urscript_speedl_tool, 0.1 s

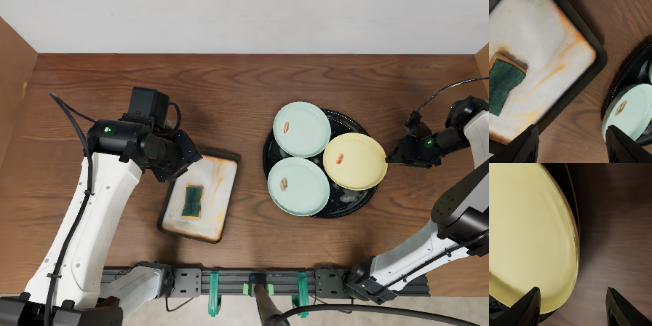R 428 706 258, -29 96 2, 95 29 -8, 44. L -127 586 213, 30 93 19, 77 -36 53, 45. Camera 786, 0 94 34, 100 0 0

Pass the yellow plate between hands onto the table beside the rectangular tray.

speedl(in_tool([-0.004, -0.001, 0.001, 0.00, 0.00, 0.00]), a=5) # right
rq_move(137) # right
speedl(in_tool([0.000, 0.000, 0.000, 0.00, 0.00, 0.00]), a=5) # left
rq_move(137) # left
